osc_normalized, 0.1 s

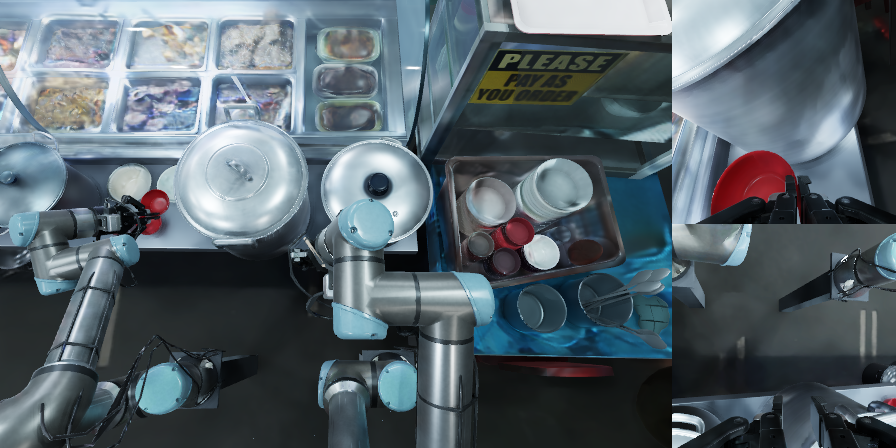R 268 -86 454, 0 31 -95, -1 95 31, 26. L 464 393 218, 36 -55 -76, -90 0 -43, 5. Camera 112 -132 1242, 30 -1 -95, -1 -100 0

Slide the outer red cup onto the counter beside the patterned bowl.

[0.000, 0.000, 0.000, 0.000, 0.000, 0.000, 0.41, -0.006, -0.002, -0.101, -0.005, 0.018, -0.005, 1.00]
